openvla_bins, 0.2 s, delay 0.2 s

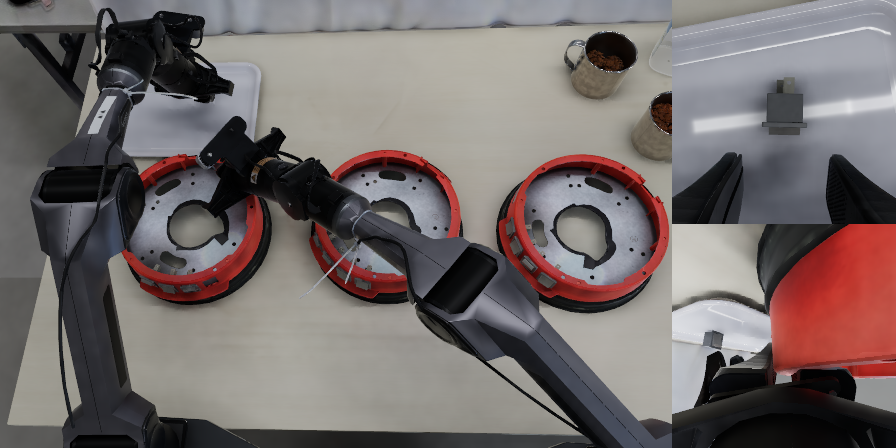R -178 -94 906, -61 -21 76, -60 75 -27, 13. L -235 -226 975, 10 5 99, 97 22 -11, 43. Camera 853, -7 -38 -92

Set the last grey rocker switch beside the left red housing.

128 128 128 128 128 128 0 128 128 128 128 128 128 111
